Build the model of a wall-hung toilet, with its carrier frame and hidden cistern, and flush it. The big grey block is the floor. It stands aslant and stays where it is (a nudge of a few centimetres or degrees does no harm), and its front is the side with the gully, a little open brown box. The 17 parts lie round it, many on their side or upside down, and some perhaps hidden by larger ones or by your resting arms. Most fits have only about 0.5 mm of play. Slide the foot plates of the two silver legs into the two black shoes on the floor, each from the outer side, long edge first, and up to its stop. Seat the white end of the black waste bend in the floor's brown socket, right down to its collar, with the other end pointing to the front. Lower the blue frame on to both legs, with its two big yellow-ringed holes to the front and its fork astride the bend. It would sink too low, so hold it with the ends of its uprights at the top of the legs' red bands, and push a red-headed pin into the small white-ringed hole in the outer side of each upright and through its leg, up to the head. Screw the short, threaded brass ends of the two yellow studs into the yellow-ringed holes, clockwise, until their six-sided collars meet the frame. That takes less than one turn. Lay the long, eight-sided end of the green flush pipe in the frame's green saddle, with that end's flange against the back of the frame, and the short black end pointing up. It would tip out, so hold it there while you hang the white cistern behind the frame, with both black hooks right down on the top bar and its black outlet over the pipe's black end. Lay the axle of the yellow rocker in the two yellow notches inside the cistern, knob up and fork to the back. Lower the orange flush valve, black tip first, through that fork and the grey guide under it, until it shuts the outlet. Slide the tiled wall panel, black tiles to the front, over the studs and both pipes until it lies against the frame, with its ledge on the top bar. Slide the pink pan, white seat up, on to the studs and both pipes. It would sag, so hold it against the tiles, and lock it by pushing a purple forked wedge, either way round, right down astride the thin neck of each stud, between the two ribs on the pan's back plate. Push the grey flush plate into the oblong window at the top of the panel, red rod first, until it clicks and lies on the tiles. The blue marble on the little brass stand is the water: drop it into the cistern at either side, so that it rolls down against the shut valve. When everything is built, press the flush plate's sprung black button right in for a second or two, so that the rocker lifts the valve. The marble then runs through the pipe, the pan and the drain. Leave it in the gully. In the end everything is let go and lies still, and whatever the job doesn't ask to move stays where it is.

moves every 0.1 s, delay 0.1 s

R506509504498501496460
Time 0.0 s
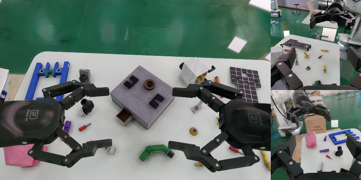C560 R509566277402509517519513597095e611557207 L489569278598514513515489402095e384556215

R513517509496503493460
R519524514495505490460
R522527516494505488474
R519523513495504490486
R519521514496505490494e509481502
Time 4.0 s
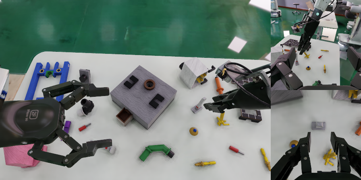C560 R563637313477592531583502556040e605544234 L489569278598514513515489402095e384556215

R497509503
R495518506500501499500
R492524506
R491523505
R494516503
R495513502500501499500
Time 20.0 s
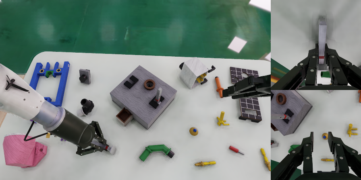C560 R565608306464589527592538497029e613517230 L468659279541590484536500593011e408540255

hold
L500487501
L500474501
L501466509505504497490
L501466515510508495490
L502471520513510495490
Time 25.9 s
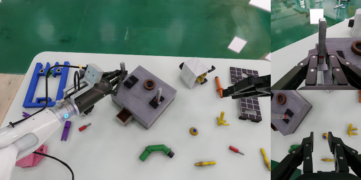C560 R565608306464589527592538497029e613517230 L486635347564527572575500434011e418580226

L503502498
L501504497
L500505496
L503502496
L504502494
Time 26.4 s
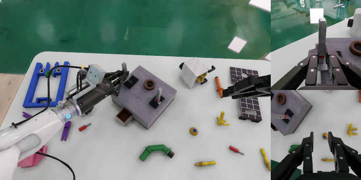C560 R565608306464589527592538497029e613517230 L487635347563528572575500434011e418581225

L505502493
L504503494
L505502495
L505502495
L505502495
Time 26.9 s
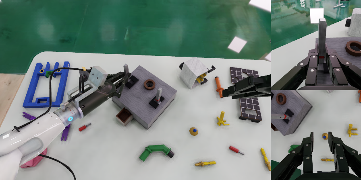C560 R565608306464589527592538497029e613517230 L489635345563528572575501434011e418582223

L506502494e495499498
L506502493e495499498
L505502494
L504502496
L503502497
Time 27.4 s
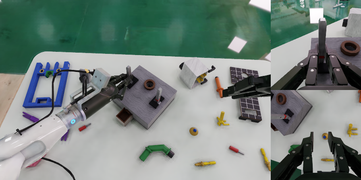C560 R565608306464589527592538497029e613517230 L491635343563528572575501434011e416582221

L503502496
L504502496
L503502496
L503502497
L503502497
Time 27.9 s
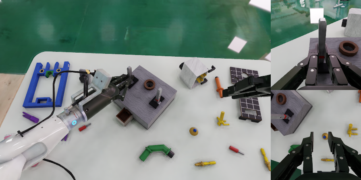C560 R565608306464589527592538497029e613517230 L492635342563528572575501434011e416582220

L503502497
L503502496
L504502496
L504502496
L504502496
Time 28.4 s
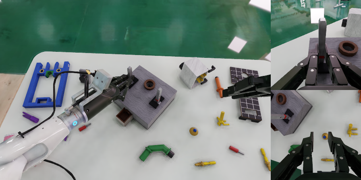C560 R565608306464589527592538497029e613517230 L492635342563528573576501435011e416582219

L504502496
L504502496
L503501496
L503501496
L503502497
L500500500
hold
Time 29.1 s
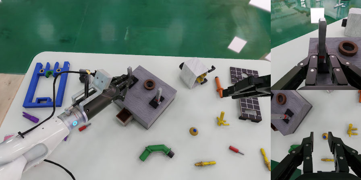C560 R565608306464589527592538497029e613517230 L492635342563528573575501434011e416582219

hold
hold
hold
L500500500500499500520
L500500500500499500520
L500501500500500500517
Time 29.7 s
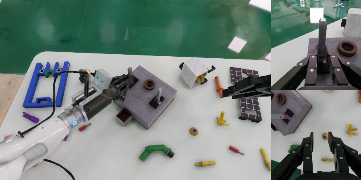C560 R565608306464589527592538497029e613517230 L493635341563528572575500434019e416582220

L497501502500499500505
L498498503
L499498502
hold
L491497492
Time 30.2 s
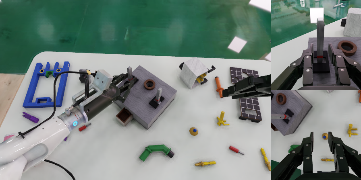C560 R565608306464589527592538497029e613517230 L492635341563528572575500434030e415582219

L484493483
L474493477499501504514
L470494476497503508514
L469493483496506514510
L468491492495507519500
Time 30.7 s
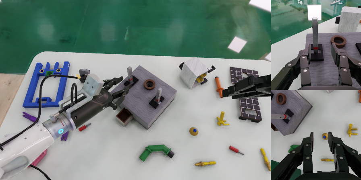C560 R565608306464589527592538497029e613517230 L487631331565534568573500431042e402574215

L465483501497508521500
L462477507499508521500
L465477510499509519500
L472478508499510518500
L476484504497509517500
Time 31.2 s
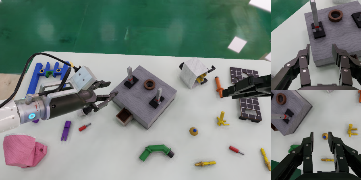C560 R565608306464589527592538497029e613517230 L474629325559561552558512420043e386542232

L478489500496508518500
L480492499496507518500
L483493499497507518500
L483496498497507518500
L483499496496508519500
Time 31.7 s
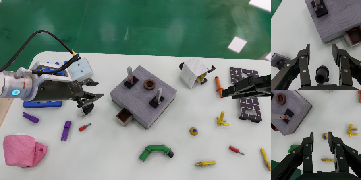C560 R565608306464589527592538497029e613517230 L462627323542582539543519412043e390526243

L483502495494509517500
L485504495493510516500
L487507493492509513500
L491507494493509511500
L492506494493507508500
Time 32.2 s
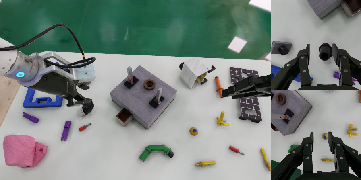C560 R565608306464589527592538497029e613517230 L452630320522595523523518405043e402518255

L498503496496504504500
L498503497497503503500
L495504497497503504500
L495505497496503504500
L497504497496504504500
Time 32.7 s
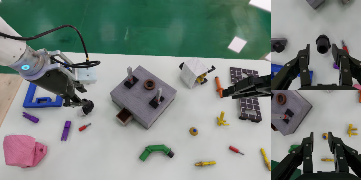C560 R565608306464589527592538497029e613517230 L449632318515598515515513402043e411518260

L496505496496504504500
L497505495496504504500
L497504496497502503500
L501503498
L500502499
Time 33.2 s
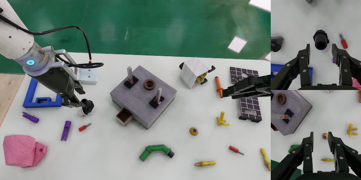C560 R565608306464589527592538497029e613517230 L447634317510599509509508401043e418518264

hold
hold
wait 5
L500508500
L500516500500501500500
L500514500
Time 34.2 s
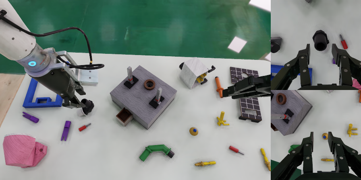C560 R565608306464589527592538497029e613517230 L447636317510599509509508401043e419519264

L500511500
L501510502
L501511501
L501508501
L501506501
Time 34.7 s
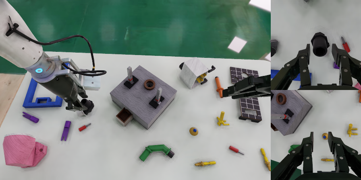C560 R565608306464589527592538497029e613517230 L447642317510599508508508401043e420523264

L501506502
L501507502
L501508502
L501505501
L501502501501501499472
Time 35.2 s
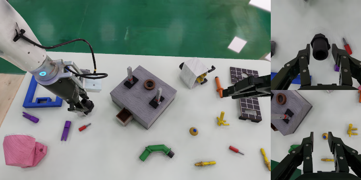C560 R565608306464589527592538497029e613517230 L447645317509599508508508401043e421525265

L501500502501501499472
L499500502500500500481
L499500501500500500489
L502499500500500500489
L501499500500500500489
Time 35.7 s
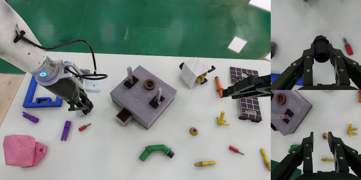C560 R565608306464589527592538497029e613517230 L447645317510599509507508401028e421526264

hold
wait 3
L500487501
L500474501
L506461500502498496490
L511456497503497493490
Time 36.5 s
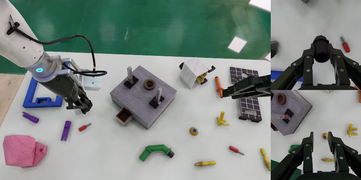C560 R565608306464589527592538497029e613517230 L448639317511599508507508401028e418522263

L517459493506495488490
L524464490507493484490
L524470490507493482490
L522474494508493482490
L521481496507495482490
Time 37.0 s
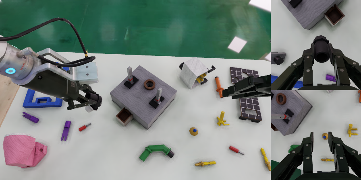C560 R565608306464589527592538497029e613517230 L462621312534592520518515403028e399517252

L518486496505497481490
L518491499504497481490
L517494499505497481490
L517497500506498481490
L515499500506497482490
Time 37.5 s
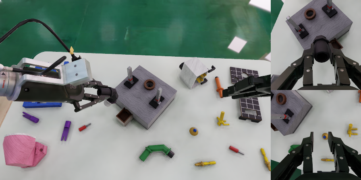C560 R565608306464589527592538497029e613517230 L474613313561572532525520405028e385527237

L516501500506495482490
L517501499507494482490
L519505500506493483490
L521508501506492484490
L526511505506490485490
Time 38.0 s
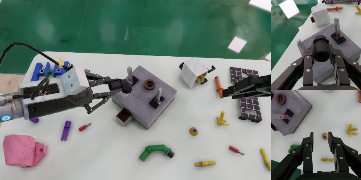C560 R565608306464589527592538497029e613517230 L484609317576544548538529412028e383545223

L529515506504488485490
L532516509504486486490
L532516510503486488490
L524512503501491492490
L521510503501493494490
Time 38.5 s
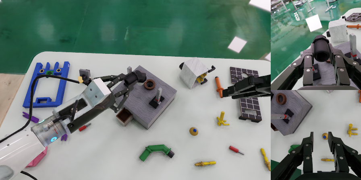C560 R565608306464589527592538497029e613517230 L495613324570522568561529427028e397572210

L515509509502492495490
L518510506501492494490
L517507504501494495490
L512508501500497497490
L507507499
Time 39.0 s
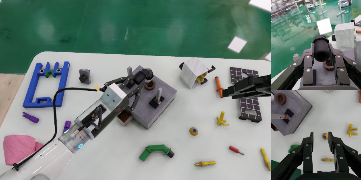C560 R565608306464589527592538497029e613517230 L501617329563515577572528436028e413585203

L503507499
L502507499
L502507499
L503506499500500498490
L503504499
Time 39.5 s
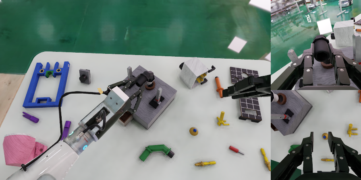C560 R565608306464589527592538497029e613517230 L502621329562514577572527436028e417587202

L503501499
L502499499
hold
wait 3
L501501501
L501504502499500498490
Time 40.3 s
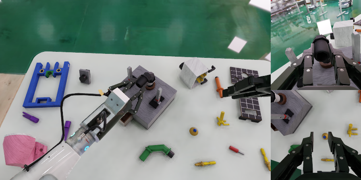C560 R565608306464589527592538497029e613517230 L503622328563513577573526436028e419588202

L501505502
L501502501
L501502501
L500504501
L501505501
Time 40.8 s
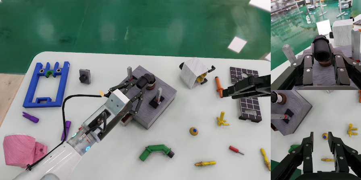C560 R565608306464589527592538497029e613517230 L503625329563513577573524436028e421589203

L501505501e501500505
L501503501e498499505
L501504500
L501506500
L501506500
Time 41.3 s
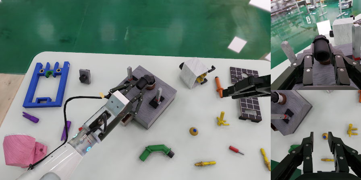C560 R565608306464589527592538497029e613517230 L503627329563513577573524436028e422589204

L501504501
L501506501
L501504501
L501502500
L501502500
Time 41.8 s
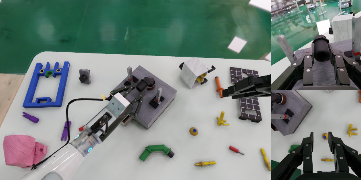C560 R565608306464589527592538497029e613517230 L503630329563513577573524436028e424589204

L501503500
L501503500
L501502500e497498505
L501502500e496498506
L500503501
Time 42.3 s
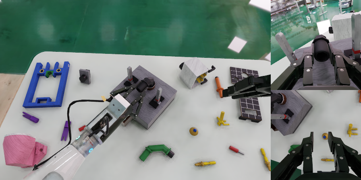C560 R565608306464589527592538497029e613517230 L503631329563513577573524436028e424589205

L501503501
L501503500
L500500500
hold
hold
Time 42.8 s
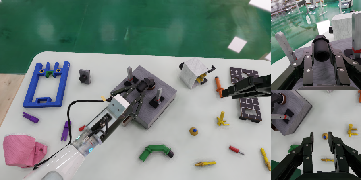C560 R565608306464589527592538497029e613517230 L503632329563513577573524436028e424589206

hold
hold
L500501500500500500519
L500501500500500500519
L500501500500500500515
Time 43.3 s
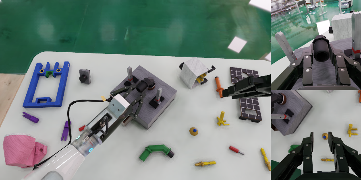C560 R565608306464589527592538497029e613517230 L503632329563513577573524436036e424589206

L500500500500500500505
hold
hold
hold
L492499491
L485497481
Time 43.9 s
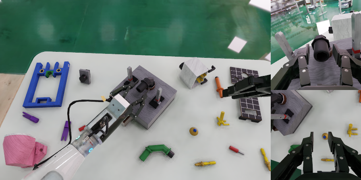C560 R565608306464589527592538497029e613517230 L503631328563512577573524436046e423589205

L476500477501500504514
L473502478503500507514
L475503487506501512510
L480504494508503516500
L482502499509503518500
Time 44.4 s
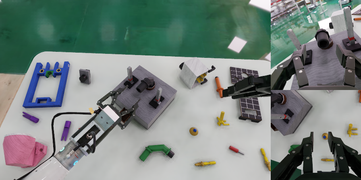C560 R565608306464589527592538497029e613517230 L493629321563514577568537437059e415587197

L481501500509503518500
L482501500509503517500
L481502500509503517500
L482502500509503517500
L482501500509504518500
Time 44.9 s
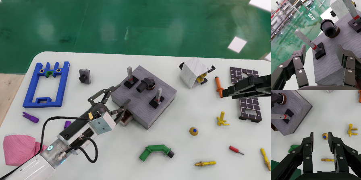C560 R565608306464589527592538497029e613517230 L485629321562520576549566443060e408583196

L482501500508504518500
L482501500508504518500
L482501500509505517500
L482501500509505517500
L482499501509505517500
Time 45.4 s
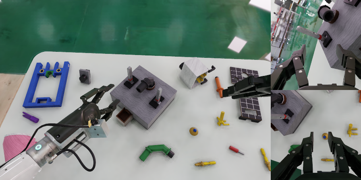C560 R565608306464589527592538497029e613517230 L477629321560527575521585452060e401579196

L482499501509505517500
L482500501508506518500
L482500501507506518500
L481500502508507518500
L481501502508507517500
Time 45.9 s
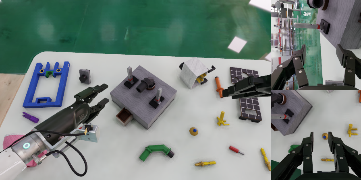C560 R565608306464589527592538497029e613517230 L469628322559534573489593465060e393572198

L482502501506508517500
L482502500505509517500
L480500503505510517500
L481501503504511518500
L481501503502511518500
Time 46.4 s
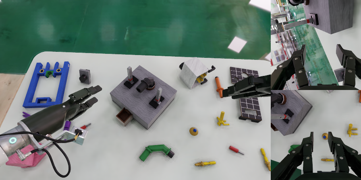C560 R565608306464589527592538497029e613517230 L461630322559545567458588478060e386563203

L480498505502510517500
L486495506502506511500
L489496505501505509500
L490500501500507510500
L488498503501507511500
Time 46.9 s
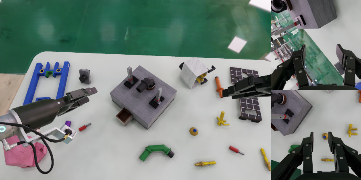C560 R565608306464589527592538497029e613517230 L456631322557557559437576487060e381553212

L492497504501503507500
L494498503500503506500
L493500501499505507500
L491499503499505509500
L491499503500504509500
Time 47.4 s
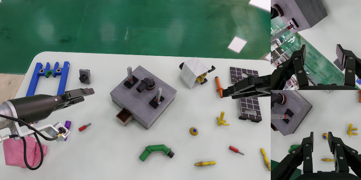C560 R565608306464589527592538497029e613517230 L452632322553566554426567492060e380548217

L495497503501503505500
L497498502
hold
hold
hold
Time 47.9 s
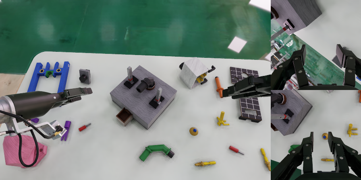C560 R565608306464589527592538497029e613517230 L450631323551568552422562494060e380545220

hold
L494501500499504507500
L488502500497508514500
L487499504498510518500
L488497507499510518500
L489498505499510517500
L489498505499510517500
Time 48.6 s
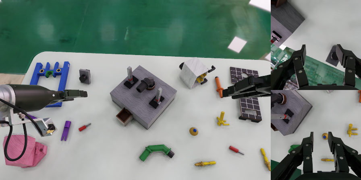C560 R565608306464589527592538497029e613517230 L444634322537582543408540503060e383541229

L488499504499510517500
L489499504500510517500
L488500504500510517500
L488501503500511517500
L489501503500512516500
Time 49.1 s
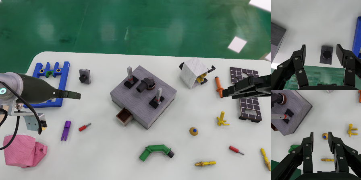C560 R565608306464589527592538497029e613517230 L436635323517592536402511519060e390537241

L489501503500513515500
L488502503500513515500
L486503503500513514500
L487504502500515513500
L485505502499515513500
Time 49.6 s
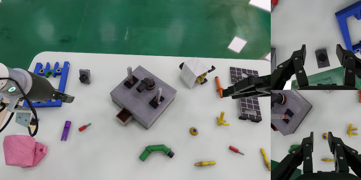C560 R565608306464589527592538497029e613517230 L429636323501594534410486542060e396534248

L485506501498515513500
L486506502497515512500
L486506502497515511500
L485506502497515511500
L485507501497515511500
